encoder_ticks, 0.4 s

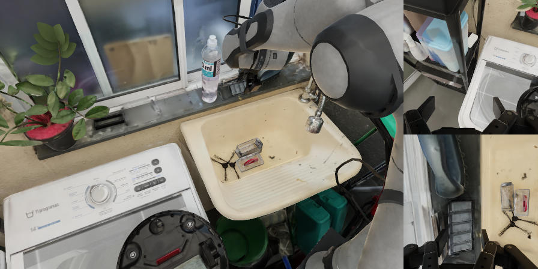R joints 2 23 -27 -118 22 151 70, 596 -605 340, 23 -8 -97, -90 35 -24, 58. L joints 4 -64 6 -160 1 127 7, 355 379 613, 52 -1 -86, -1 -100 1, 88. Camera 148 0 994, 46 -40 -79, -66 -75 0
2070,2311,1739,711,2303,3761,2845,58,2093,1317,2112,223,2058,3490,2128,88

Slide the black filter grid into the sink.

2053,2365,1755,750,2325,3762,2844,58,2093,1317,2112,223,2058,3490,2128,88
